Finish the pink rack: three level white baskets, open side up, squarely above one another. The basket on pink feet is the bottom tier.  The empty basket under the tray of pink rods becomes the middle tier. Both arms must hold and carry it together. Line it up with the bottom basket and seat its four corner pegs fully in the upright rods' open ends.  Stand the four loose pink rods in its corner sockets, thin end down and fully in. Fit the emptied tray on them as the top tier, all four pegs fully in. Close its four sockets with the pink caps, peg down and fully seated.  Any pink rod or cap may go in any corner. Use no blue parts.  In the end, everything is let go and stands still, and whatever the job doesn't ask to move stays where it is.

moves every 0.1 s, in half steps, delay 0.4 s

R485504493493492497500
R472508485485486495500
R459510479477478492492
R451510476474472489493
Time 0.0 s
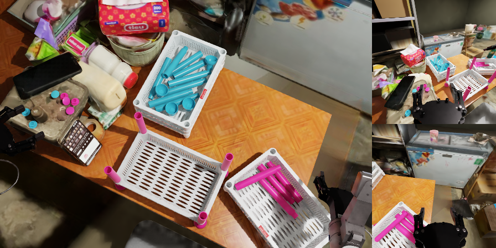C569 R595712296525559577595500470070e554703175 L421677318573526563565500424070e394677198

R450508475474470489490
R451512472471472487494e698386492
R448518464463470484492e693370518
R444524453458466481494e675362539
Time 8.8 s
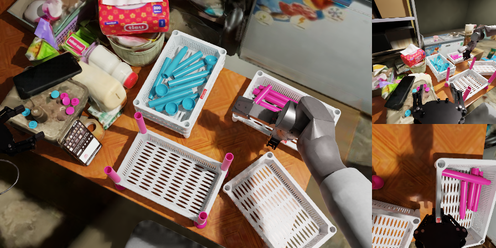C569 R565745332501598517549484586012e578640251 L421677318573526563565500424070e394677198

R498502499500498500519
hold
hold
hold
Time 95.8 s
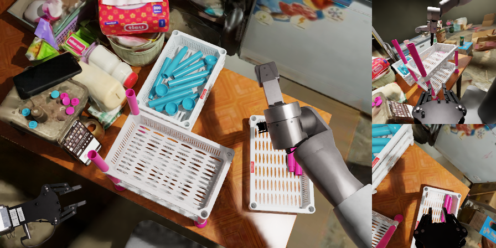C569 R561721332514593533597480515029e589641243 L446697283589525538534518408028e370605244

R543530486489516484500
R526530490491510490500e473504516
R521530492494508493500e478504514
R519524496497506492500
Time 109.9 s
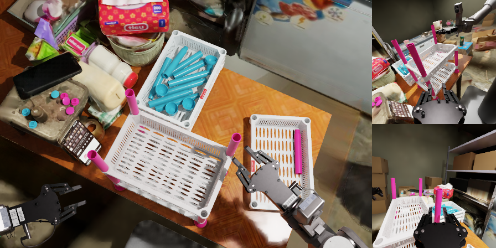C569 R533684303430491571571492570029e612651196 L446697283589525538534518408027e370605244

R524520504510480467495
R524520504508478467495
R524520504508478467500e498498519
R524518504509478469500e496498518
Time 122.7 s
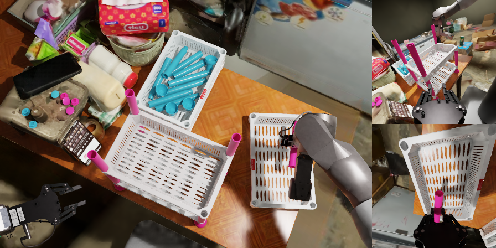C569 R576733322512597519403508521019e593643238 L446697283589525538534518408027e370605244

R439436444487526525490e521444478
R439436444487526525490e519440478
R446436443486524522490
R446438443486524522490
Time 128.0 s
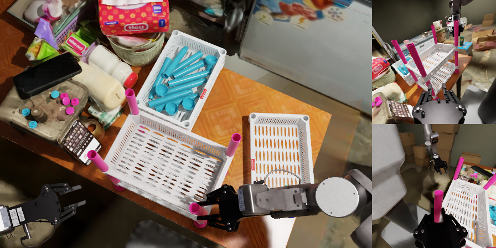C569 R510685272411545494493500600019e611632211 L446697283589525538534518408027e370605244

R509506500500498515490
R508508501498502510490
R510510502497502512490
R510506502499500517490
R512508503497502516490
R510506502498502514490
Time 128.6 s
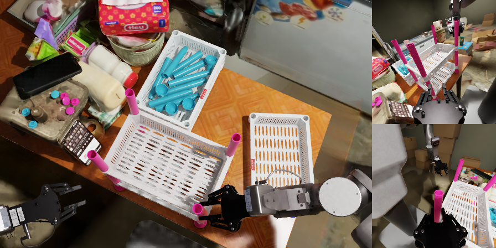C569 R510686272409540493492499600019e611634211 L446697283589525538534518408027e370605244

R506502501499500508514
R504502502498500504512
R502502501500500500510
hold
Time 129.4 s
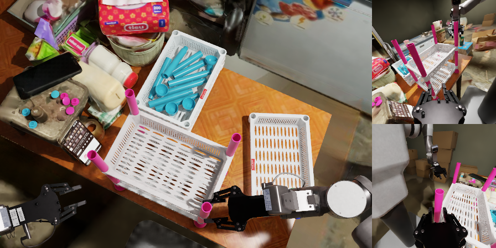C569 R513687273404528493493500600029e611639211 L446697283589525538534518408027e370605244

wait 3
R517494501
R536488503
R558498517495512496500
R567510526490522493500
R546510519492518494500
R539520520490520493500
R546530525485528489500
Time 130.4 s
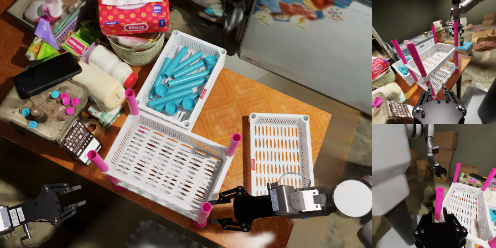C569 R517686273404528493493500600030e611638209 L446697283589525538534518408027e370605244

R558540528482534487500
R558538528483534488500
R558538528483534488500
R556536527483534488500
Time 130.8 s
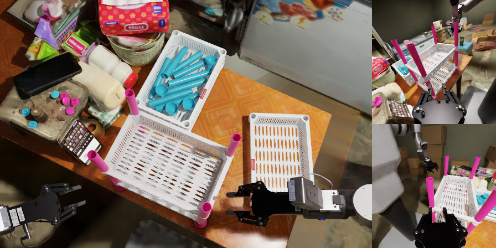C569 R527689277406533505508508599030e613637203 L446697283589525538534518408027e370605244

R555536529483532488500
R556536527483532488500
R557538530483534488500e501508478
R556538527482534487500e501510483
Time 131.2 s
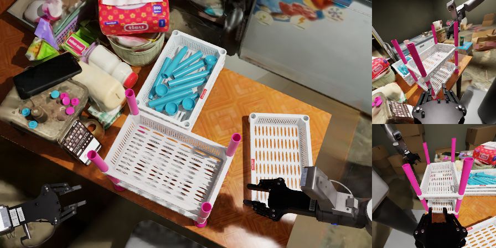C569 R538697284413543523533517593030e614636197 L446697283589525538534518408027e370605244

R552536525483532488500
R551534527483532488500
R553536528483534488500
R555536529483532488500
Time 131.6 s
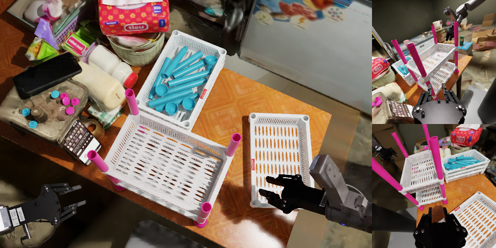C569 R550705290425555537556524579030e614636194 L446697283589525538534518408027e370605244

R553536528483532488500
R552536530483532488500
R551536529483532488500
R552538530483532488500e497518523
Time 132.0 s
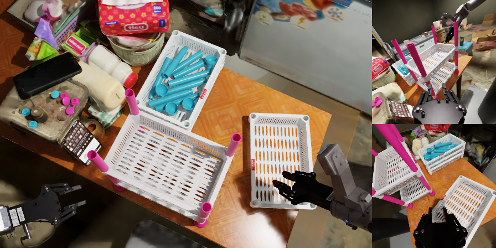C569 R561713296440566545575526560030e614636193 L446697283589525538534518408027e370605244

R551538529483532488500e495522526
R549538528483532488500
R545536527485530489500
R540530524486526492500
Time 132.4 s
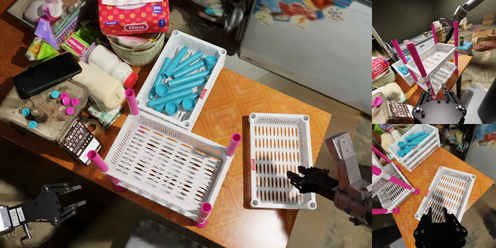C569 R572720302459577549589524537030e614637197 L446697283589525538534518408027e370605244

R529526517490520493500
R521524516494514495500
R514524513495510498500
R510522511495508498500
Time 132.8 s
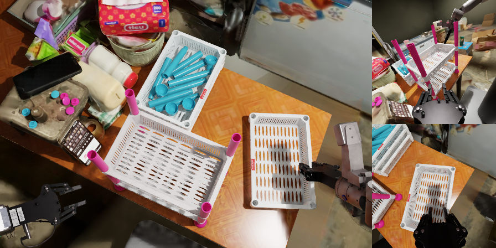C569 R583727307477585547597519514030e613640203 L446697283589525538534518408027e370605244

R507518510496506498500
R505514509496506498500
R506514507496506498500
R503512508
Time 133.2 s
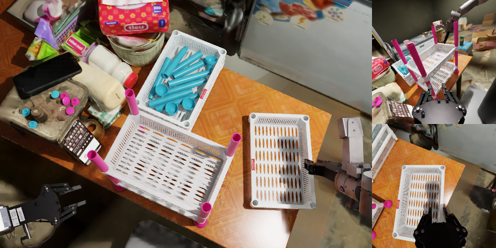C569 R588732310485588545599516503030e611642208 L446697283589525538534518408027e370605244

R506514507498504499500
R506512505496504498500
R501506503
hold
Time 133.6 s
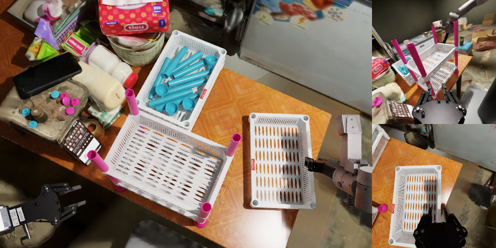C569 R589734312488589544599514499030e610643211 L446697283589525538534518408027e370605244

hold
hold
L500504504502500501500e499502497
L499512517501500507500e497504497
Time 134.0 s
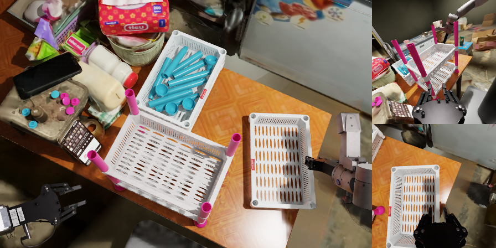C569 R590736313489590543599513497030e609644212 L446697283589525538534518408027e370605244

L494524532502500514500e498502495
L491530549503500519500e497504492
L486534562499500522500e496506489
L483532571496498524500e497506488
L482524575492496523500e497506488
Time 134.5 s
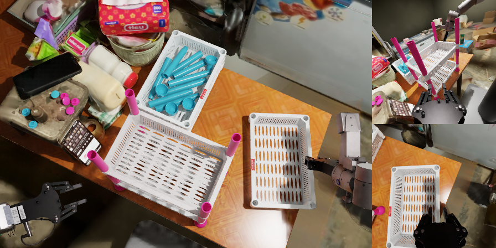C569 R590736313489590543599513497030e609644212 L446699285588528538533519408027e370605244

L485512572486496516500e497506488
L488500567483496510500e495508487
L494486558480494506500e496508485
L501474547480496500500e498506486
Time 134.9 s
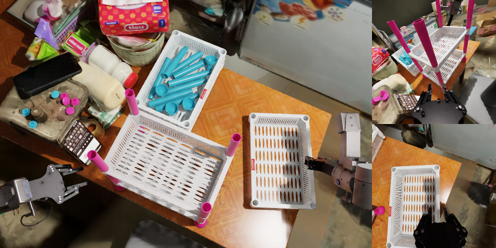C569 R590736313489590543599513497030e609644212 L443707296582544537531521407027e370606242

L510464533480498496500e497506488
L512462523481498494500e498506490
L512464516488500492500e498504490
L508476512494500495500e498504495
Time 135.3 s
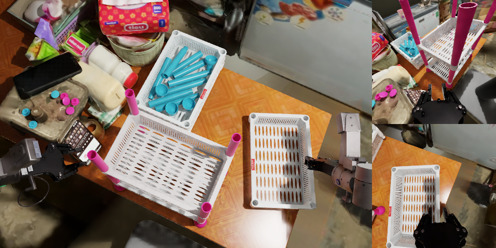C569 R590736313489590543599513497030e609644212 L441708308577554532534508406027e369608240

L501490507e499502497
L501496503
hold
hold
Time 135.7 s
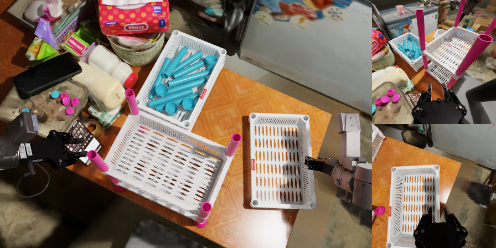C569 R590736313489590543599513497030e609644212 L443701311580555526534495406027e369609238

hold
L497498503e499502497
L490500509495498502500e497506497
L477498516489498506500e496512494
L470490524482498505500e493520490
L467476529479494502500e491526490
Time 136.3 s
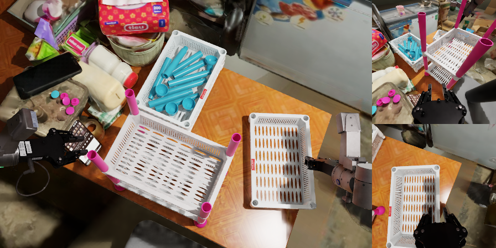C569 R590736313489590543599513497030e609644212 L443700312580554526534494406027e368609237

L469460530477492498500e491528490
L473444527473492492500e492530492
L480426526473492486500e492532494
L487416520475492482500e494532495
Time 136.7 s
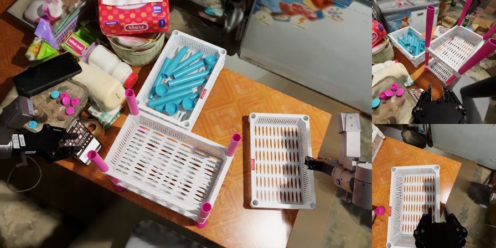C569 R590736313489590543599513497030e609644212 L438700314578560521536485408027e368612236

L493410515477494479500e494530495
L497412512481496478500e495526498
L499426508488496482500e496518498
L499452506494498489500e499512497
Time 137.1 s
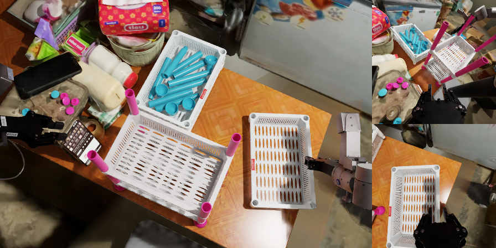C569 R590736313489590543599513497030e609644212 L433689317580558512540463416027e366617234

L498480504498498495500e500506500
L499496502
hold
hold
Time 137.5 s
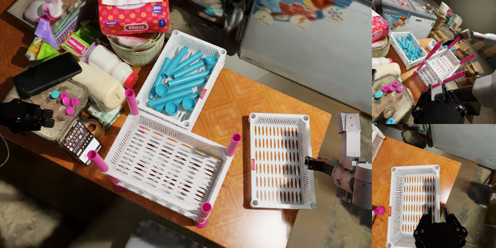C569 R590736313489590543599513497030e609644212 L432673318587548508536448423027e365622234

hold
hold
R498512504
R499524506
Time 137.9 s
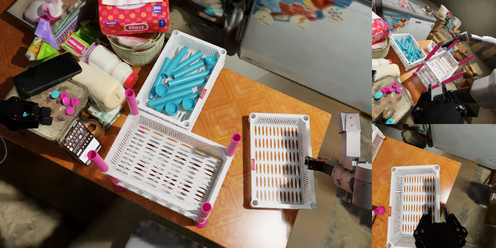C569 R590736313489590543599513497030e609644213 L432672319588547508536447423027e365622233

R498532505
R498534504
R497534503
R498532505
R499526502
R500518500
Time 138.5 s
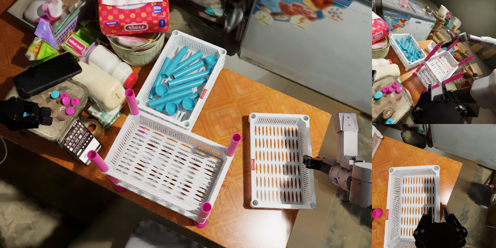C569 R590740315489590543599514497030e608646215 L432672319588547508536447423027e365622233

R499510497500500500471
R498506499500500500471
R499504497500500500482
R499502497500500500490
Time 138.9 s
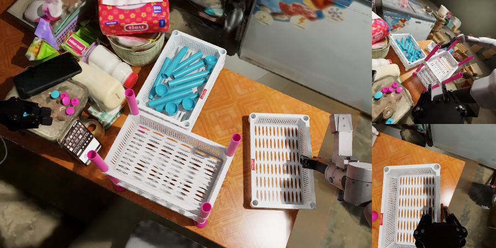C569 R589744316489590543599514496030e607648217 L432672319588547508536447423027e365622233

R501502498500500500489
R501502498500500500489
R501488498
R501472498
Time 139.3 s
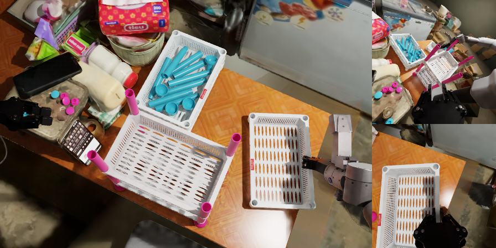C569 R589745316489590543599514496012e607648217 L432672319588547508536447423027e365622233

R502462501
R503456503
R502472501
R504488502e501504492
Re501508494
hold
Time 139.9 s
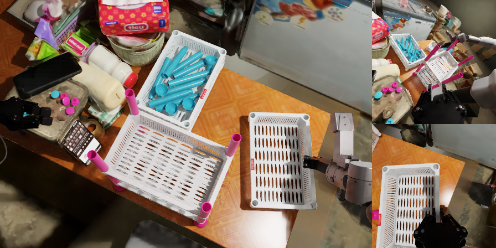C569 R589741315489590542599514496012e608647216 L432672319588547508536447423027e365622233

R503500497
R504500500
hold
hold
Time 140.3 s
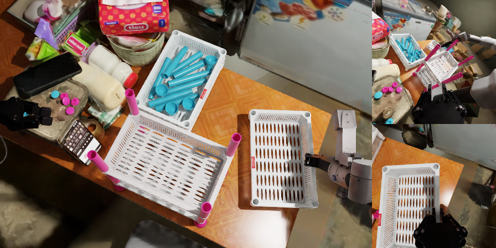C569 R589738316489590543599514497012e608646215 L432672319588547508536447423027e365622233

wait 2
R494472513500490500490
R486446527498480499490
R481414548502470496490
R475398557502464496490
R476392559502464496490
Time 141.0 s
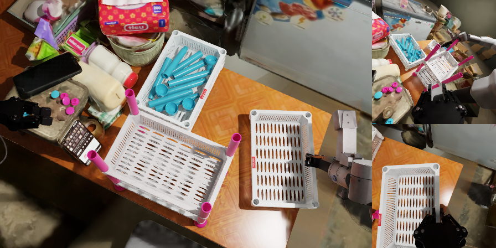C569 R589738315488590542599514498012e608645216 L432672319588547508536447423027e365622233

R477390562502464495490
R478392560501464494490
R476392559501464494490
R473392556501464494490
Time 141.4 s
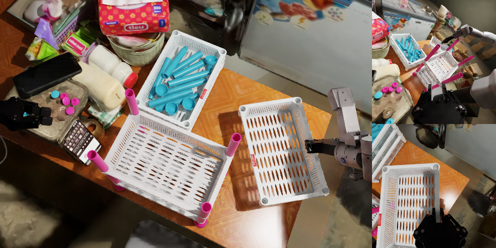C569 R584722323480590538597514519012e605638222 L432672319588547508536447423027e365622233

R467392553501464494490
R456396544500466496490
R446400537500466496490e425468554
R431410522502468496490e436470540
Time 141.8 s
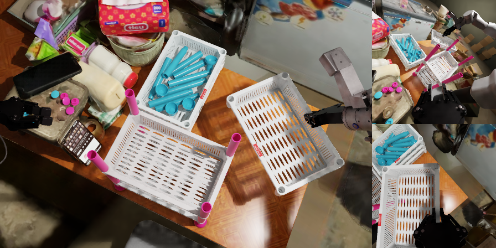C569 R578702334472591531589512544012e597626234 L432672319588547508536447423027e365622233

R412416511502470501490
R418438496500476500490
R433456492501484498490
R437464485500486500490
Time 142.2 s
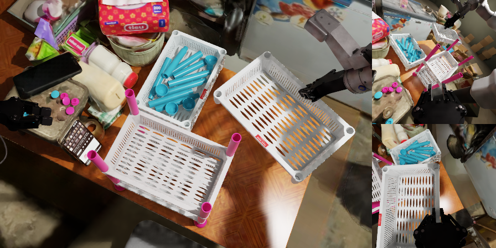C569 R568682340467592522575511565012e583617246 L432672319588547508536447423027e365622233

R452474490500490500490
R451478487500490500490
R442480478499490502490
R430474475499488502490
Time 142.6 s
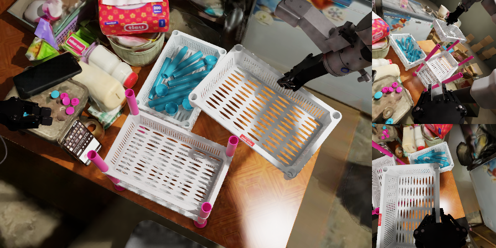C569 R553671340464592517564512576012e577612248 L432672319588547508536447423027e365622233

R453482483499492502490
R455482484502494501490
R440480478500492500490
R427474472499488502490e485472495
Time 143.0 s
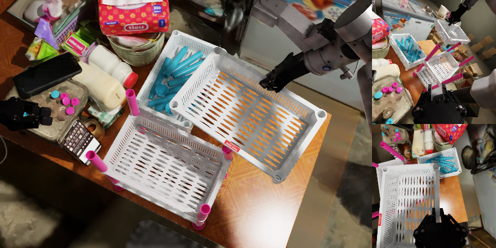C569 R542667336462592514559512580012e576608248 L432672319588547508536447423027e365622233

R451482482499492502490
R455486482500492500490
R445482480500492500490
R428476475499488502490
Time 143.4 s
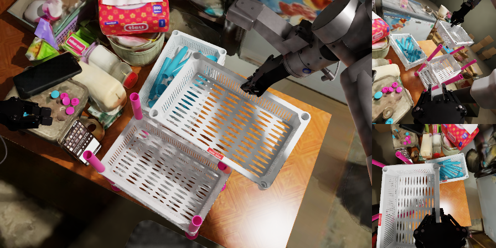C569 R532663333460591512555513583012e575605247 L432672319588547508536447423027e365622233

R451484482500492500490
R454484481500492500490
R445482480499492502490
R438480477499490502490
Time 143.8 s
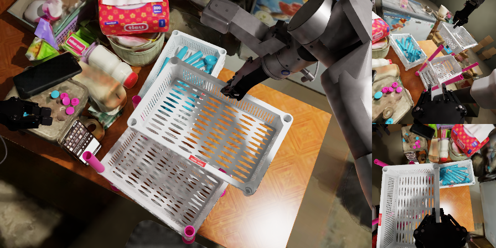C569 R521660329459591509550514586012e572602246 L432672319588547508536447423027e365622233

R449484482500492500490
R463496486500494500490
R470508489
R476512489500496500490
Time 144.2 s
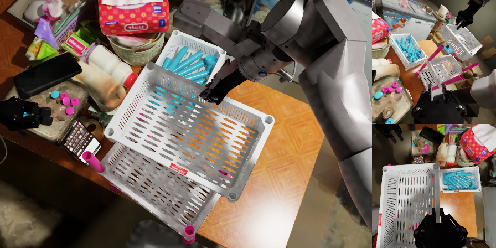C569 R511656325458590506545515588012e569600247 L432672319588547508536447423027e365622233

R478512490
R482510492
R484508493499496502490e491494500
R484508493e489492500
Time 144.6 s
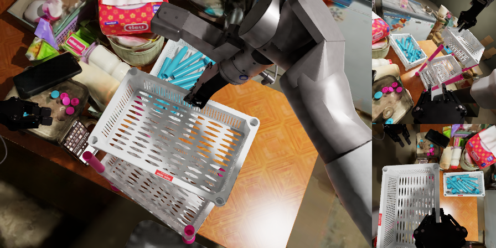C569 R504656323458590505542515590012e567599247 L432672319588547508536447423027e365622233

R489510495
R489508495
R493504497
R496500498
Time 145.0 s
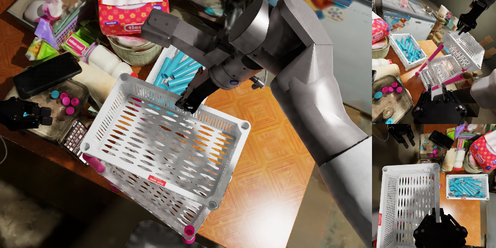C569 R500658321456590504539516591012e566599248 L432672319588547508536447423027e365622233

hold
hold
R498486499
R496470498501498503490
